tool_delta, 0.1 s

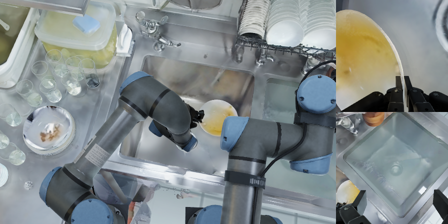R 415 837 379, 41 87 26, 54 0 -84, 88. L 162 1576 676, 52 85 7, -84 53 -11, 5. Camera 1632, 0 91 42, 100 0 0

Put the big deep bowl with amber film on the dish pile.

R500500500 L500495491500500500495
